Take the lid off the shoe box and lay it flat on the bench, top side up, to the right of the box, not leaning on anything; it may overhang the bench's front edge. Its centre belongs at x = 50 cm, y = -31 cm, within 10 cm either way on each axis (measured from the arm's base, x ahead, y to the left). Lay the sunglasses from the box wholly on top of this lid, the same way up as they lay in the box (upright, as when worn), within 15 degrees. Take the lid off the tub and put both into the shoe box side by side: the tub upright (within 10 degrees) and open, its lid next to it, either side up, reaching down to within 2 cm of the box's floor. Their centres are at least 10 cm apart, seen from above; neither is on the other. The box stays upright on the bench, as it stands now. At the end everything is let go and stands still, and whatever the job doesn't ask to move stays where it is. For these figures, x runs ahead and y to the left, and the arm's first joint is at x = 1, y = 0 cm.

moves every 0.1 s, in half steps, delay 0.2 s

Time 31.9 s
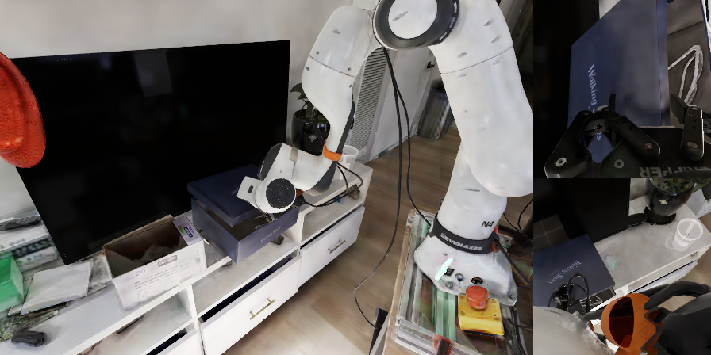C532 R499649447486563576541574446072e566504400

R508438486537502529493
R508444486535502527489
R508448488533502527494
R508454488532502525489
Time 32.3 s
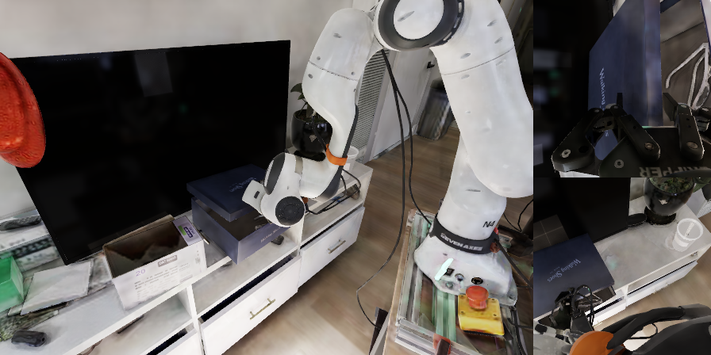C532 R500645446480550584530585456056e564504396

R506458488532502525494
R506466488530502523491
R504470488528502521495
R502476490522500516500
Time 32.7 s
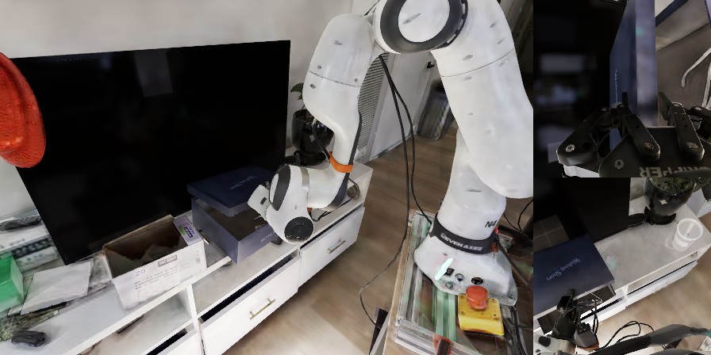C532 R502640445476536590517593468043e562505392

R502480492516500508500
R500482494510500504461
R498482496508500502461
R498482498508500502465
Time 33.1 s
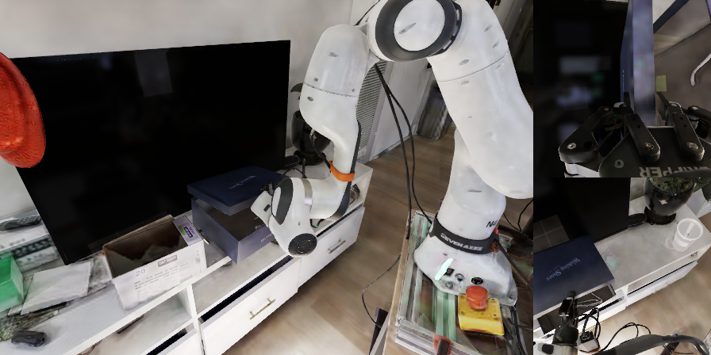C532 R502638444475527593511596475039e560508390

R498482498508500502470
R498482498508500502471
R498482498508500502471
R498482498508500502490
R498484498506500502490
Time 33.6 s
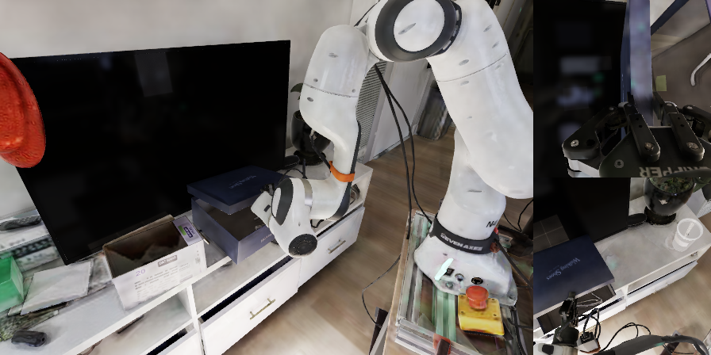C532 R502638444475527593510596475029e559508390

R498484498
R500488498
R500484498510502506490
R502478498516502510490
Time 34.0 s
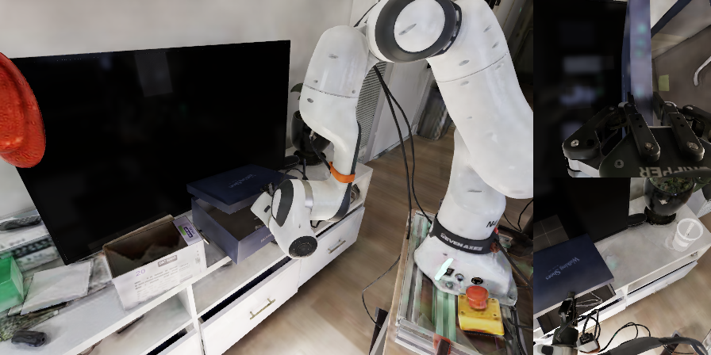C532 R502637444474525593510597477029e559508389

R502474496522502514490
R502474496526502516490
R502476496526504516490
R502478496526504518490
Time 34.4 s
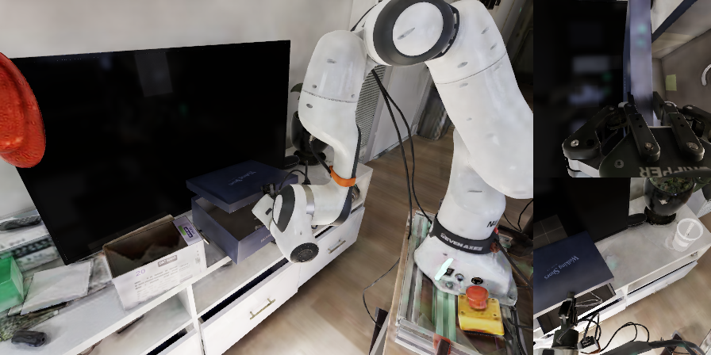C532 R502635443473517595506599484029e557510388

R504482498524506516490
R504484502522506514490
R506490504514508510490
R506494506508508506490
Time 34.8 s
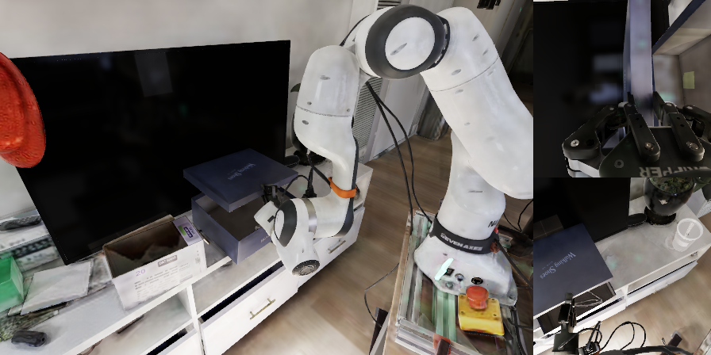C532 R502631442471503596497600496029e554514385

R506494508504508502490
R506494508504506502490
R506492506504506500490
R508494506502506500490
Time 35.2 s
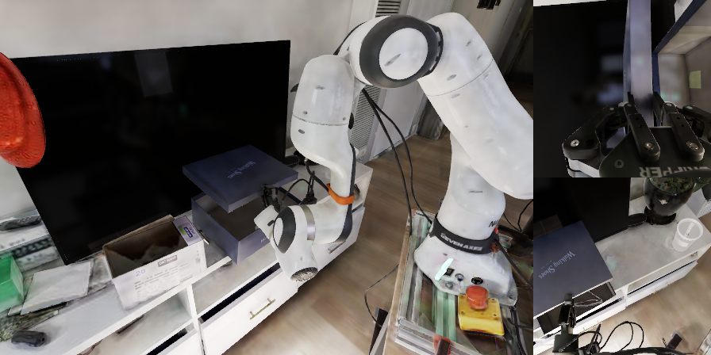C532 R502631442472498596494600500029e552517384

R508494504502506500490
R508494504502506500490
R508494504502506500490
R508494506502506500490
R508494506502506500490
R506496504
R504496504
R504496502
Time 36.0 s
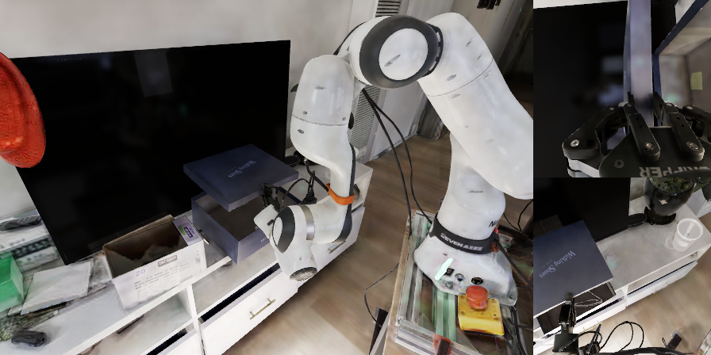C532 R502631442473498596494600501029e552517384

R526496520
R551496535
R587496558
R613496576502502498490
R630494586
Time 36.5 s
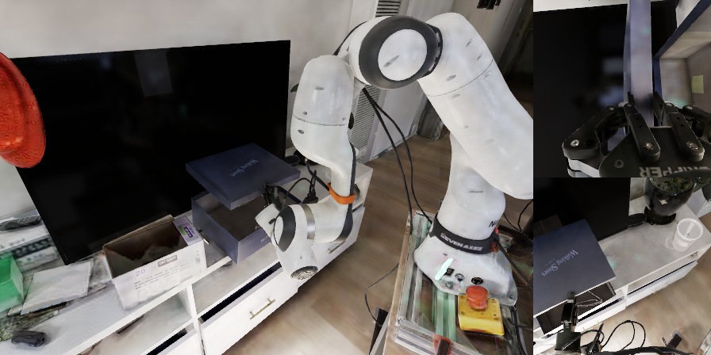C532 R505631445474497597494600501029e552517384

R636490592500500496490
R638484591
R636482590
R634480588
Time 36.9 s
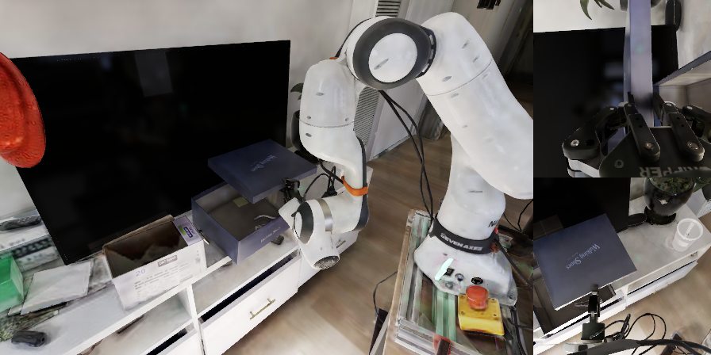C532 R520633455475495597495600503029e552517387

R636482586498500498490
R636482586
R638484583
R636492584498502498490
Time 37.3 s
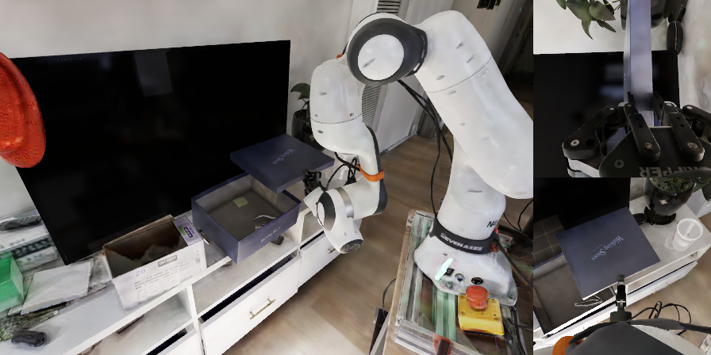C532 R542632471475495597496600504029e554516395

R636500582
R609538566
R585572548498502496490
R550604525
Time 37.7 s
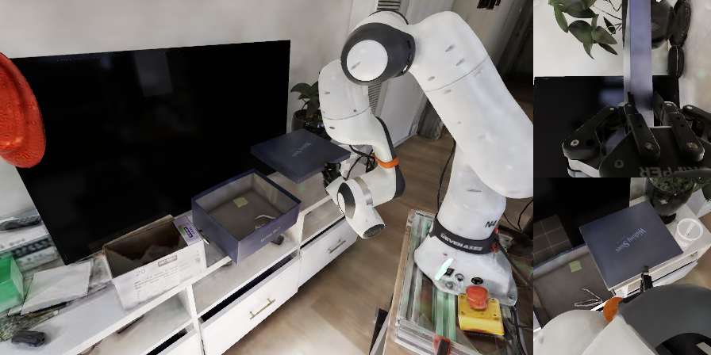C532 R561631484475495597497600504029e556518403

R524624514498500496490
R508634506
R506638504498500498490
R512632504
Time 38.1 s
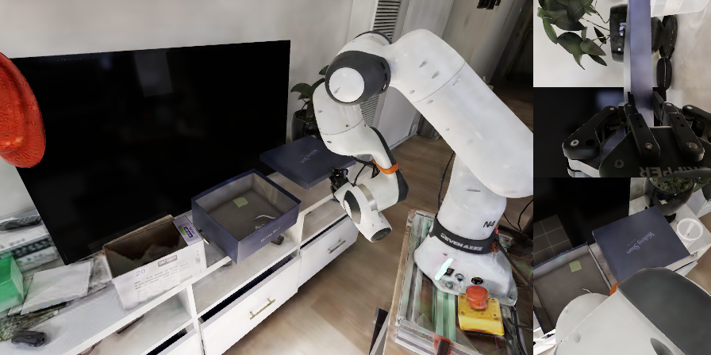C532 R567643488475498597498600502029e552530409

R518624506500506498490
R522606508500508498490
R522588508500508498490
R520574508500508500490
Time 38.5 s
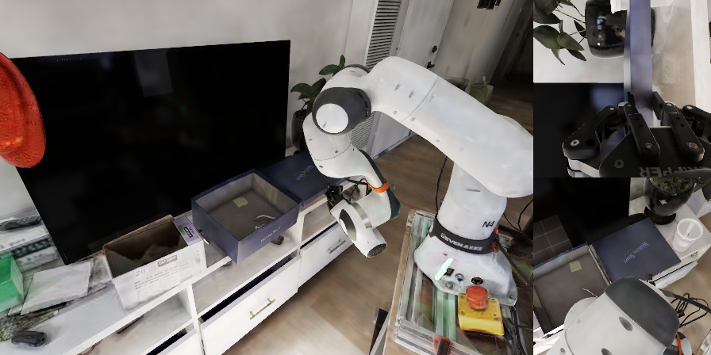C532 R566661488473500596500600500029e548547412

R520566508500508500490
R520556508500510500490
R522550506500510498490
R522544506500510498490
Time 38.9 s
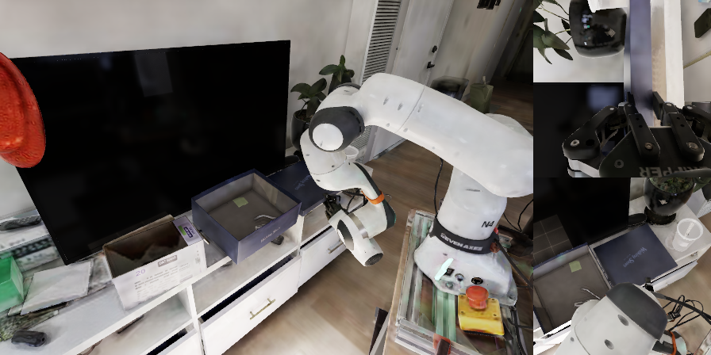C532 R566672488472501596501600499029e547558413

R522540506500510498490
R522530506500510498490
R522520504500510498490
R522512504500510498490
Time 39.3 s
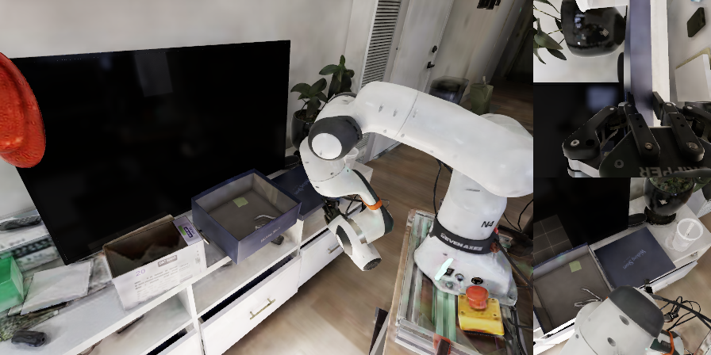C532 R566678488472502596500600499029e548563414

R522508504500510498490
R524506502500510498490
R524506502500510498490
R524506502500510496490
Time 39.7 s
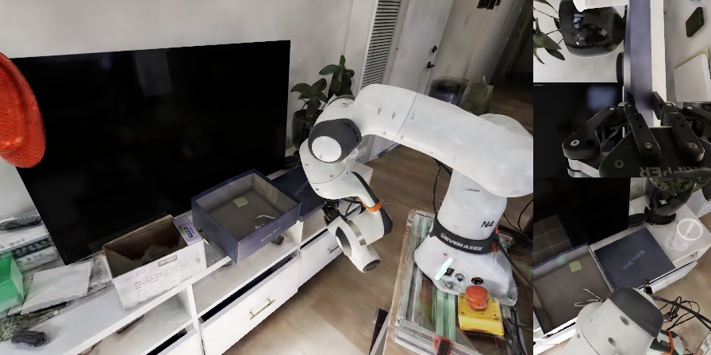C532 R566679489472501596500600499029e548565414

R524506502500510496490
R524506502500510496490
R524506502500510496490
R524506502500510496490
R520506502500508498490
R514506502500506498490
R508504502
R506504500
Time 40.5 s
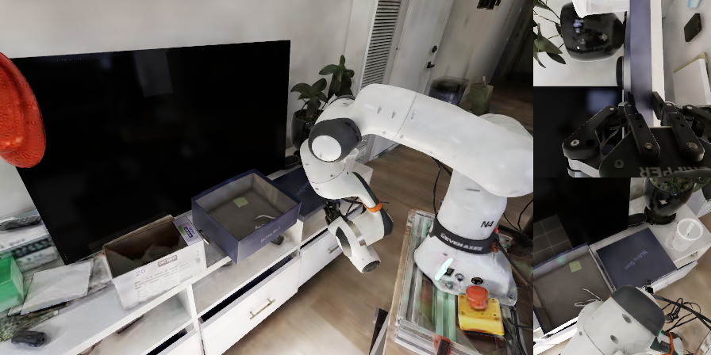C532 R568679489475501597500600499029e548565415

R504504500
R504504500
R504504500
R504504498
R504504498
R504504498
R504502500
R504502500
R504502500
R504502498
R504502498500502498523
R502502498500502498523
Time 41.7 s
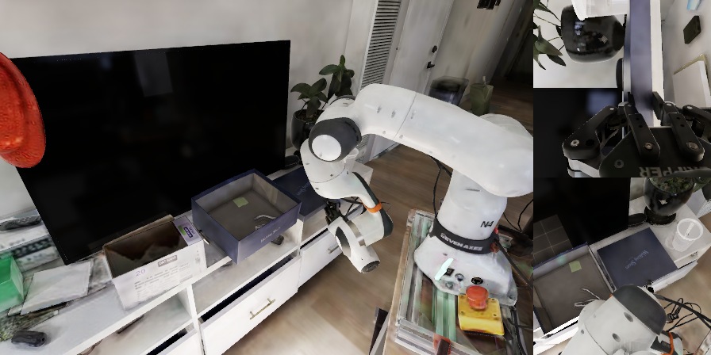C532 R568680489476501597500600499029e548565415

R502502500500500498523
R500504500498500498515
R498504498498498500506
R496504498
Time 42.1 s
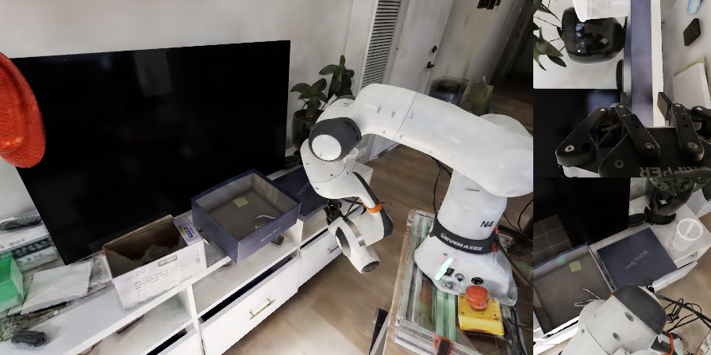C532 R569679489477501597501600500049e549565416

R496504498
R496504498
R496504498
R496504498
R494504498
R494504498
R491502472498508500500
R489502446498516500500
R487500420498528500500
R482494404500534500500
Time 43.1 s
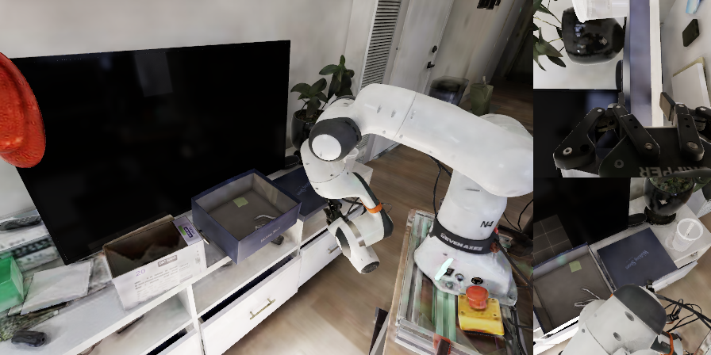C532 R569680488478501598501600499052e548565415

R474456406488538500496
R470422415476540500500
R469372441458538501490
R471332461440534503493
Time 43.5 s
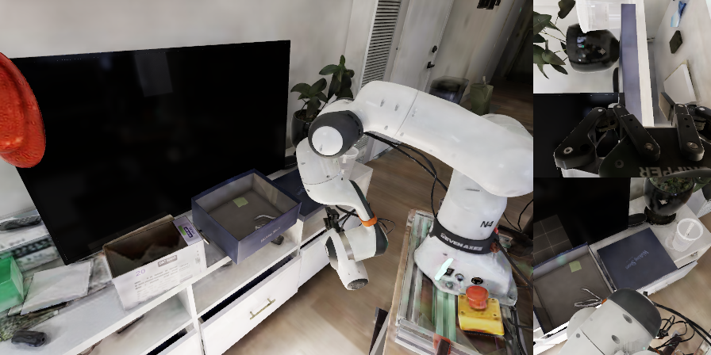C532 R566681473493504600500600496049e548559413

R472314475430530505489
R470302479426528509494
R446308481428522513492
R422318481432518519500
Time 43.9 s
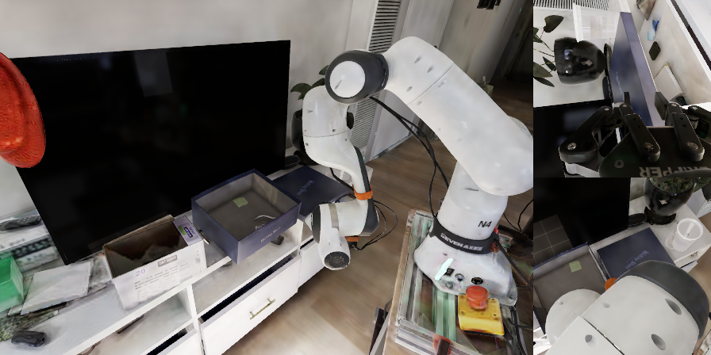C532 R560668465511531594498595469036e556529414

R404350476432512519495
R401388464430510519500
R391430460430508519500
R379456462428506519500
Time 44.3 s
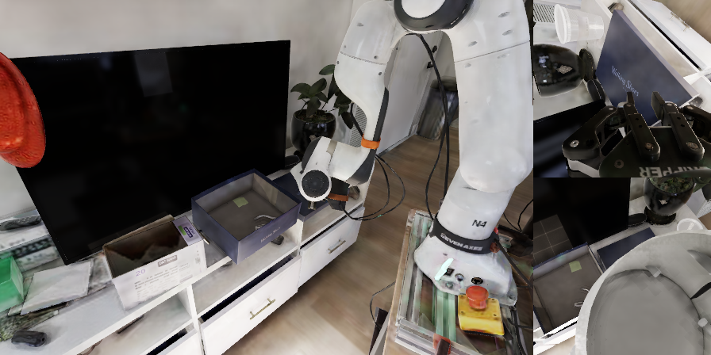C532 R548646465517563575485577438029e581496409

R365472468428504519500
R355482473428504521500
R354500477430504523500
R352520479430504523500
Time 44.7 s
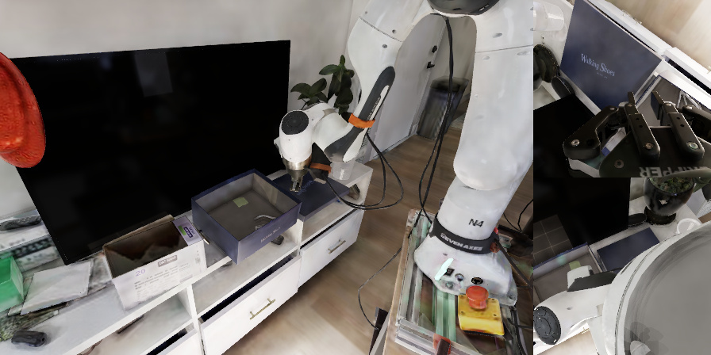C532 R531638459514588546475548416028e590490406

R376560484440502521500
R398594494448500519500
R428602499462498515500
R444596499470498513500
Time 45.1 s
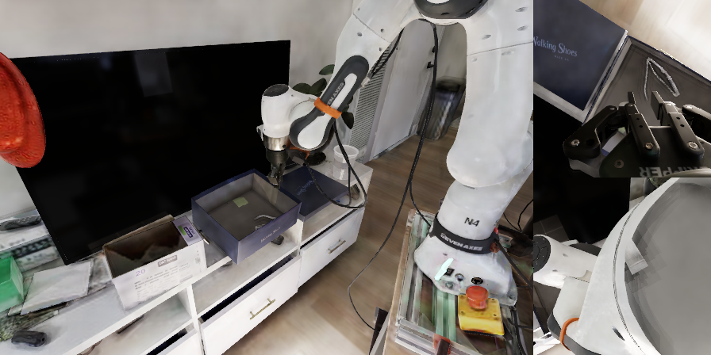C532 R514639457507599515469517406028e589494413

R458564499482500510500
R464532497490500508500
R472508495496500506500
R476496494
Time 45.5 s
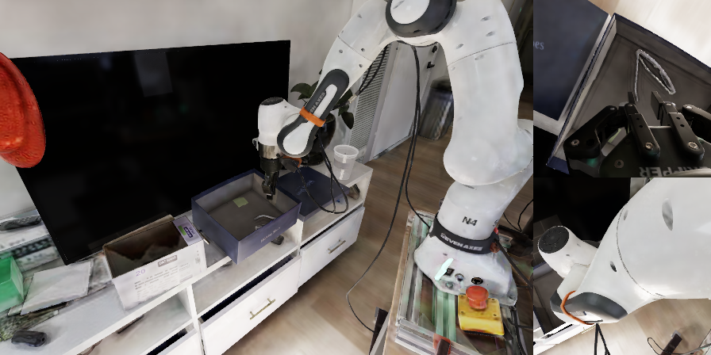C532 R509652457503600501469502405028e585504425

R480494494
R484496494
R486496494
R488496492
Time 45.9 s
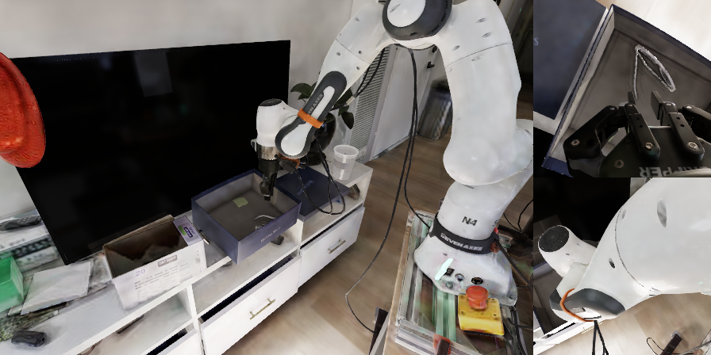C532 R507652457502600501469501405028e584506426

R488496492
R488498492
R488498494
R488498494
R488498494
R488498494
R488498494
R488498494
R490498496
R494500496
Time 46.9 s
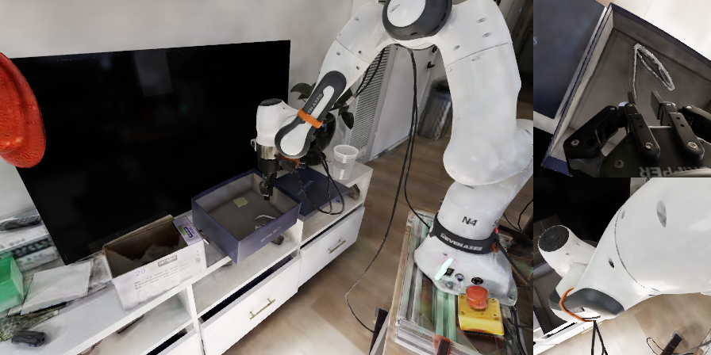C532 R507652457502600500469501405028e584506426

R496500498
hold
hold
hold
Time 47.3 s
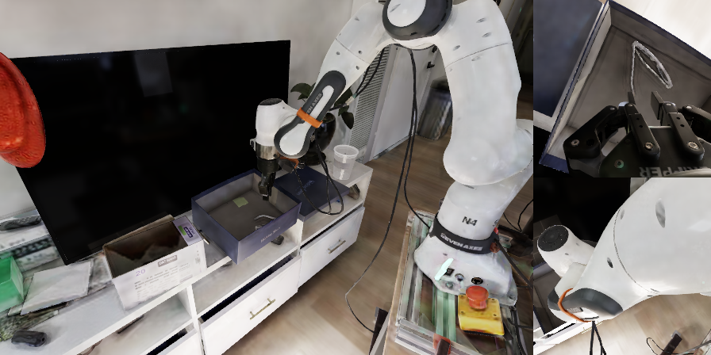C532 R506652456500600500469500405028e584506426

R504522502
R508544504500502500500
R512568508
R512586512500504500500
R508592512
R504590512
R500578510
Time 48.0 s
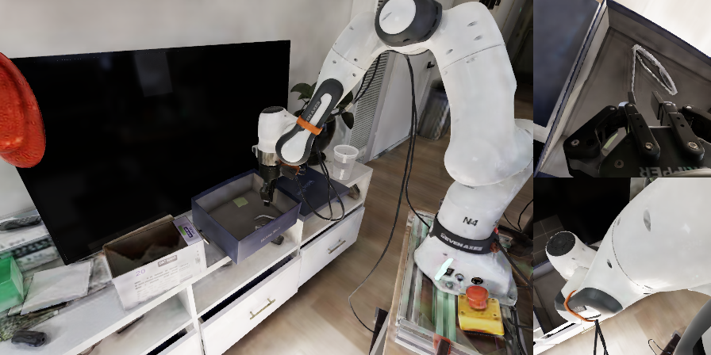C532 R507660456500600498468498405028e581510429

R496566508506504498500
R496552510506504498500
R496544510506504498500
R496540510506502498500
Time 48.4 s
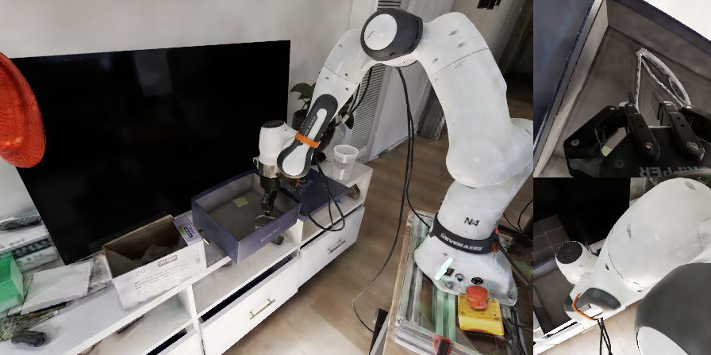C532 R508671456500600498468498405028e577517432

R498538510
R500528510
R500518510
R502510510
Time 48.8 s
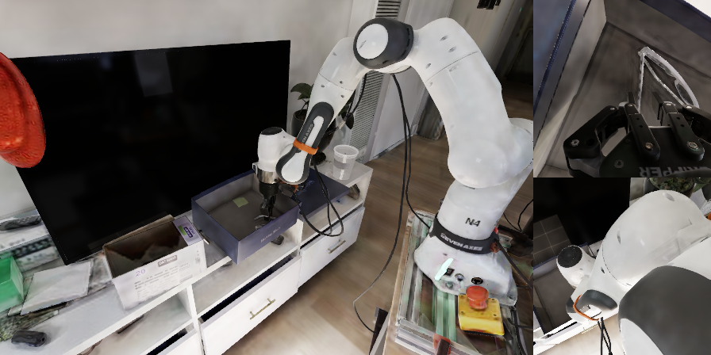C532 R507676456501600498468498405028e575521433

R502504510
R502504508504504500472
R504504508504504500472
R504504506504502500476
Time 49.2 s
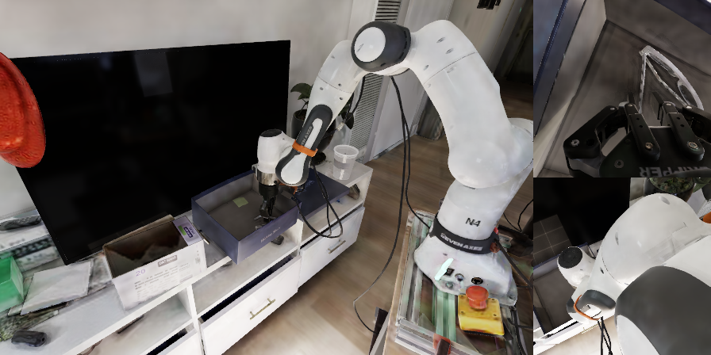C532 R507678457500600498468498405026e574523433

R504504506504502500485
R504504506504502500495
R506504506
R506504506
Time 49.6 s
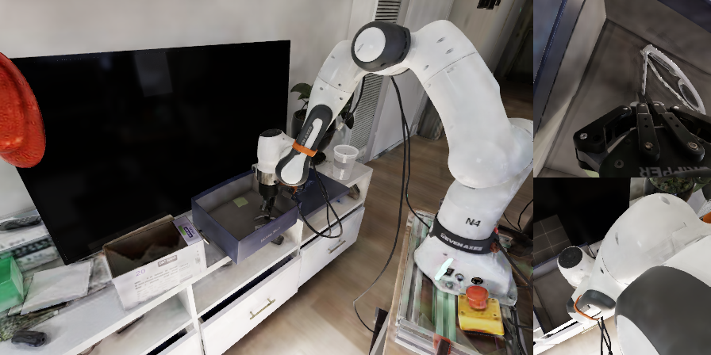C532 R507678457500600498468498405003e574523433

R506504506
R506504506
R506504506
R506504506
R506504504
R506484504
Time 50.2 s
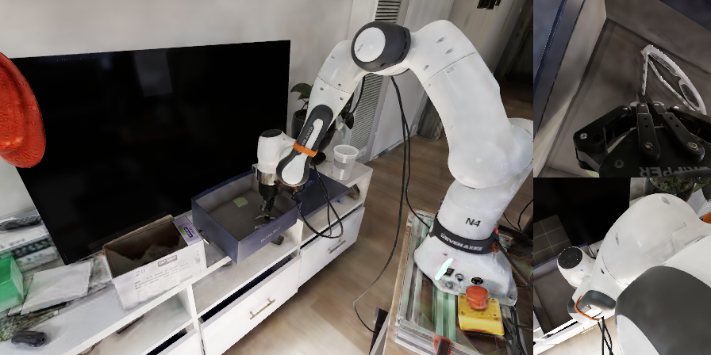C532 R507678457500600499467499405003e574523433

R504462502
R496424498
R490386496
R488354490
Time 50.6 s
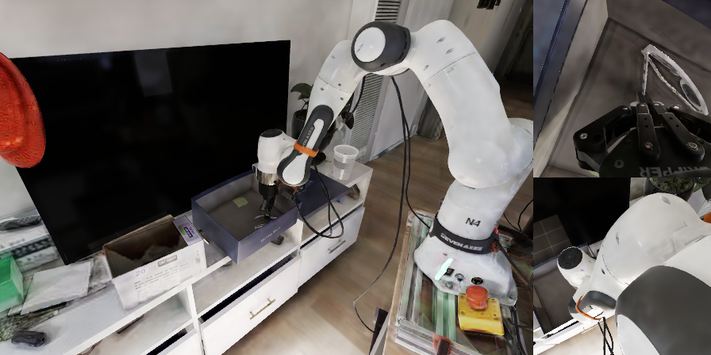C532 R506677458499600500467500406003e575522433

R492338484
R498344480496498494497
R504358476496498494497
R512388476496496494497
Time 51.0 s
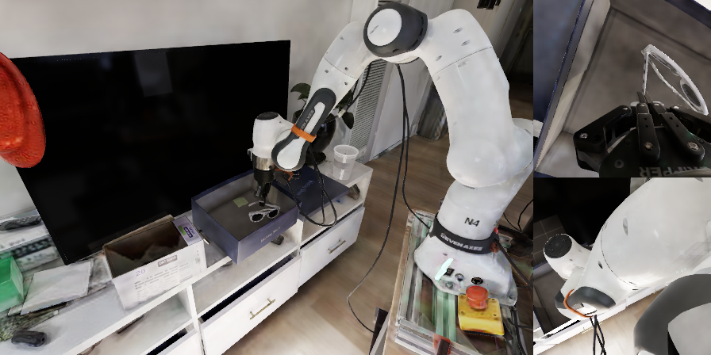C532 R501661460498600502465501406003e578513429

R516414476494496494497
R520446478494496494497
R520468480494496496497
R520480480492496496497
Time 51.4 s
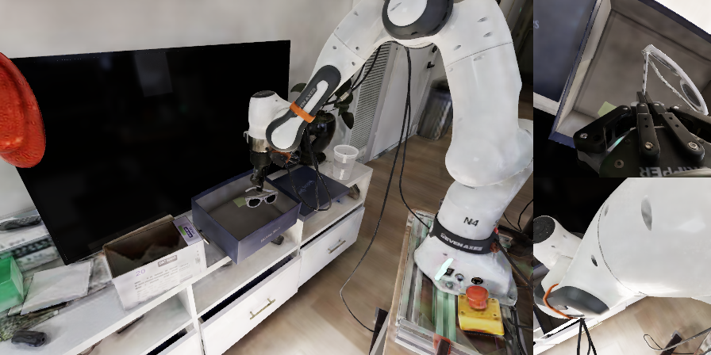C532 R499646459499600503465503406003e582505424

R520484480492496496497
R518484480492496496497
R516482480494496498497
R514482480494496498497
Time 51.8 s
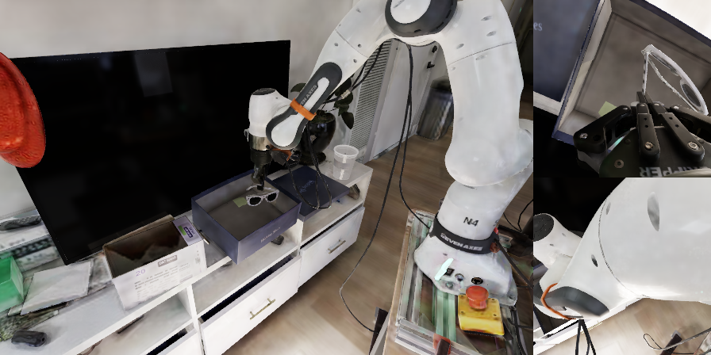C532 R499644459499600503465503406003e583503423

R514482480494496498497
R512480482494496498497
R512480482494496498497
R512480482494496498497
R512480482494496498497
R512480482494496498497
R514482486496496498497
R512486492
R508492496
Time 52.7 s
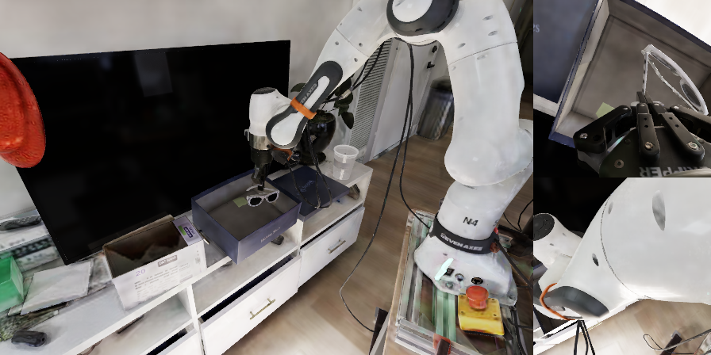C532 R500644458500600501466501406003e584503423

R506498496
R504500496
hold
hold
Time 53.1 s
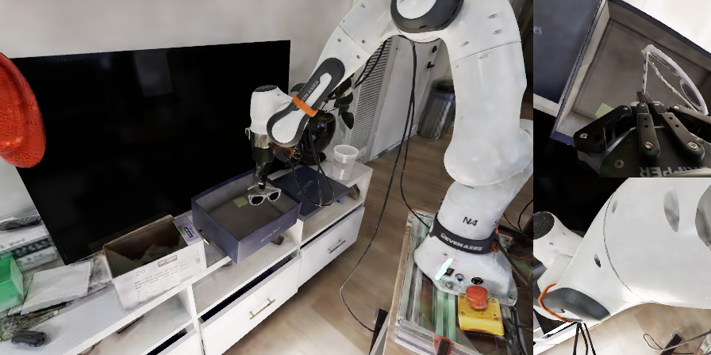C532 R501642457500600501467501406003e585502422

hold
hold
R514490522
R529482543
R556472583498500498497
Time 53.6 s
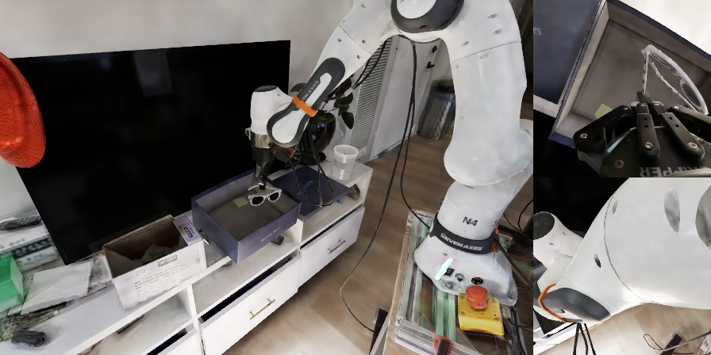C532 R501642457500600501467501406003e585502422

R576464613
R591470636498494496497
R593480646496490496497
R589494650496486494497
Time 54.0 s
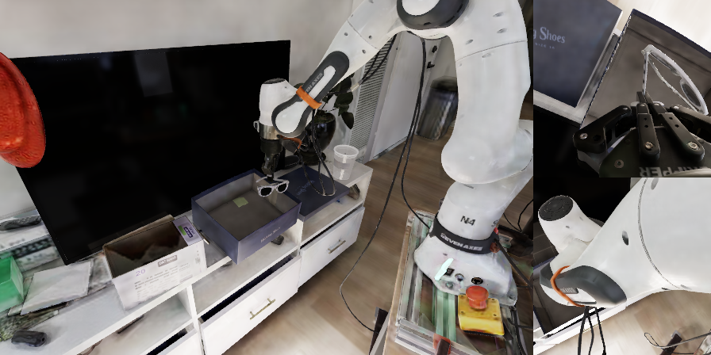C532 R508639466501600500467500406003e589500423

R585506652494484494497
R577520653492484494497
R573532655492484494497
R565558645492484496497
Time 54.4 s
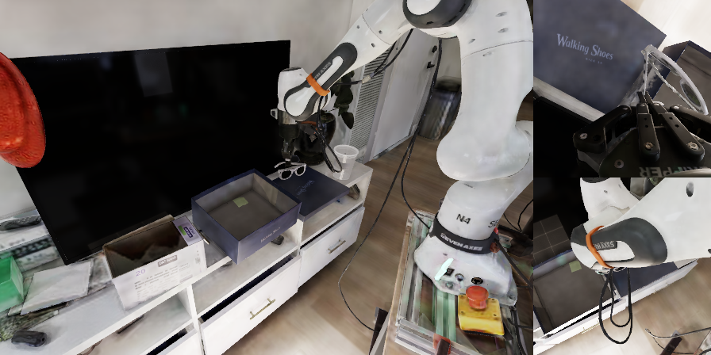C532 R526635488505600499472500404003e597499427

R559578637492486496497
R542606607494490498497
R528626586496492498497
R513638562
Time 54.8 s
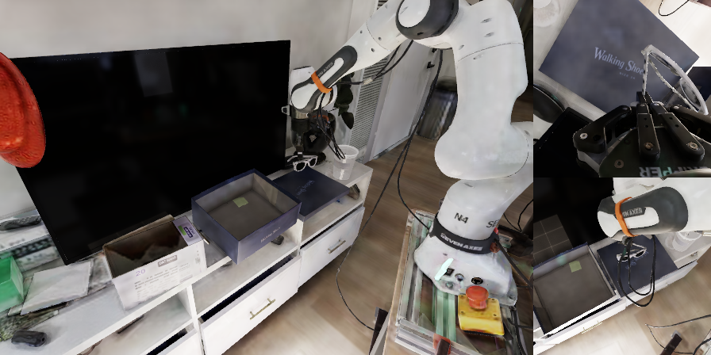C532 R541639509508600495481496402003e600507436

R505642550
R499628544506498498497
R499612540508498498497
R495588536508498498497
